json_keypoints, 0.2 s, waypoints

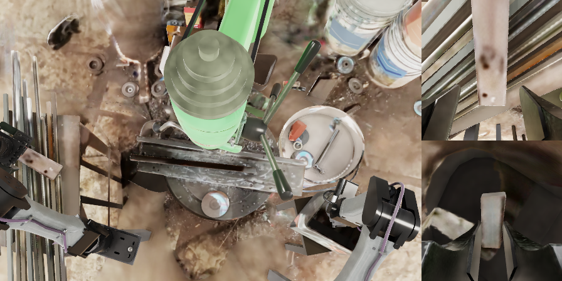R 289 -413 -219, 9 -59 -81, -97 -25 7, 26. L 159 648 -11, 7 32 -95, 98 -22 -1, 75. Camera 119 24 965, 25 8 -96, 29 -96 0
{"right": {"points": [278.4, -342.8, -122.5, 311.5, -407.4, -220.8, 266.8, -418.8, -217.5]}, "left": {"points": [151.4, 609.3, 102.8, 205.8, 637.4, -10.8, 112.8, 658.0, -10.3]}}

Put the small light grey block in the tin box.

{"right": {"points": [266.1, -345.9, -138.1, 281.2, -418.7, -232.8, 261.8, -422.9, -230.6]}, "left": {"points": [151.5, 609.5, 102.9, 206.3, 637.4, -10.8, 112.4, 658.2, -10.3]}}
